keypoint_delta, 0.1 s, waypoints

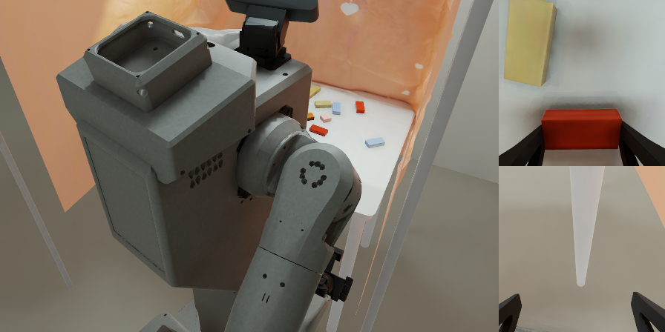R 241 1104 749, 40 61 68, 86 0 -51, 89. L 78 882 1348, 12 99 -6, -42 0 -91, 57. Base. Head 22 52. Camera 912, 0 67 74, 100 0 0

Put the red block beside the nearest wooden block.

R500500500504501498496500502 L501506500501501504497500495 B500500500
